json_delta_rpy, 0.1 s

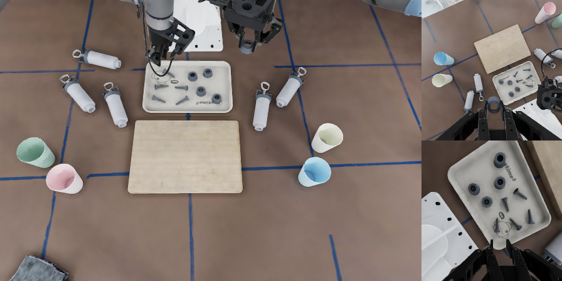R 219 -92 76, -8 -13 -99, 84 -54 0, 36. L 369 155 293, 0 1 -100, -45 -89 -1, 32. Camera 861 11 809, -41 6 -91, 6 100 4

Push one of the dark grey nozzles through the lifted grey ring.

{"left": {"position": {"x": 0.3, "y": 0.3, "z": 0.7}, "rotation": {"roll": 0.0, "pitch": 0.0, "yaw": -0.4}, "grip": 0.00}}
